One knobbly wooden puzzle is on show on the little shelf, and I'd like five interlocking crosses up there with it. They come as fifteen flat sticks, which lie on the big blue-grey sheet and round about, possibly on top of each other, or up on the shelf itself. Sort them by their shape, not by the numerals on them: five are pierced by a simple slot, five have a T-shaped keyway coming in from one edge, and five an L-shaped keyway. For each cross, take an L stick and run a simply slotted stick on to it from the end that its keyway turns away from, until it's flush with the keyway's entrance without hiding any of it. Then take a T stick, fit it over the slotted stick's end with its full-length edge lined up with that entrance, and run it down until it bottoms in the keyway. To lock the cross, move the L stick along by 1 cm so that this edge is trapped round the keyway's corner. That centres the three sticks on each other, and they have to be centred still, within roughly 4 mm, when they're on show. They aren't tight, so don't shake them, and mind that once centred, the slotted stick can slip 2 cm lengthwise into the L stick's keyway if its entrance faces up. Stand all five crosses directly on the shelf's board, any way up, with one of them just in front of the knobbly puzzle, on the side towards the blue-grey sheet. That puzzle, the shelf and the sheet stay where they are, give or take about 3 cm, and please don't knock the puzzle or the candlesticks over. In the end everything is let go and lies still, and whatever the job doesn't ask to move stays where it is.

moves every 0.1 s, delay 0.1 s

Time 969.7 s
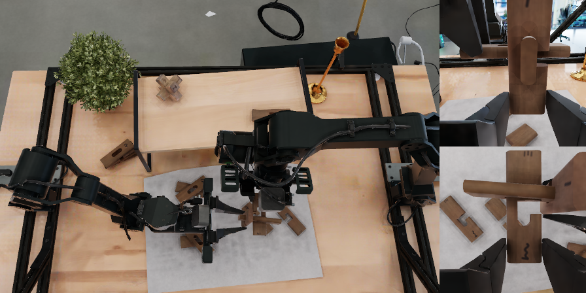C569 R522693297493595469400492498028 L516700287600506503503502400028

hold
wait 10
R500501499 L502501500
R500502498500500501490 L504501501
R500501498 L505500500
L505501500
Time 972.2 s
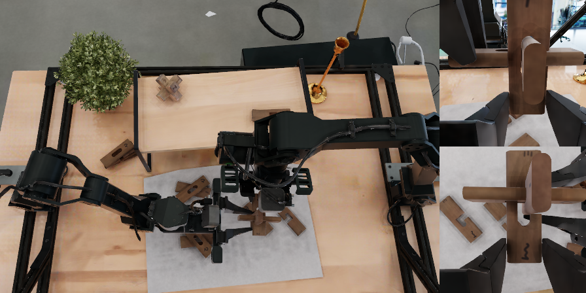C569 R522693296493595469400492498028 L521701287600506503503501400028

L503500500
L503501500
L504500500
L504500500
L502500500
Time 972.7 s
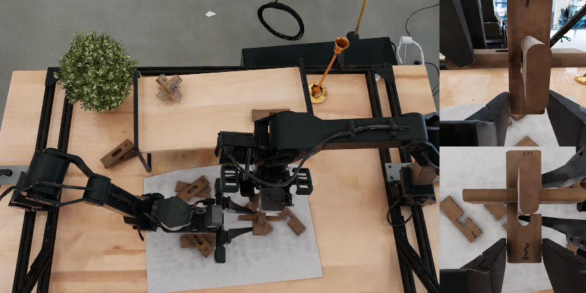C569 R522693296493595469400492498028 L523701287600506503503501400028

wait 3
R499501498
R499500497
R499500495
R499500494
R499500494
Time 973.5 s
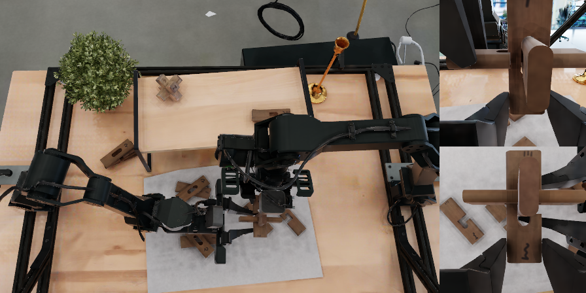C569 R522693295493595470400492498028 L523701287600506502502501400028

R499500494
R499500496
hold
L500501501500500500519
L500501501500500500519
